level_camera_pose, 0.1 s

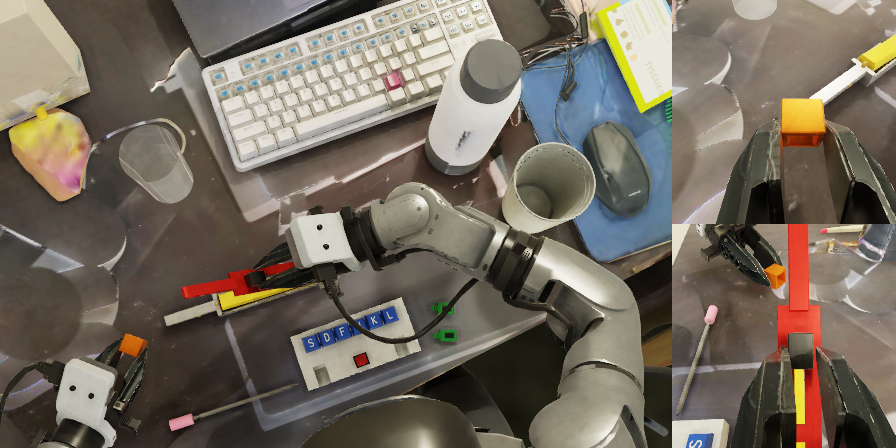R -74 879 126, -89 35 -30, -31 1 95, 14. L -226 930 49, 31 50 81, 94 -1 -35, 22. Camera 984, 0 98 20, 100 0 0
R481720282411535470469501595014 L444733262531550581594499465022

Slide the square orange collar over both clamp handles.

R479723281418549472468502595000 L449733262549551571582499443009
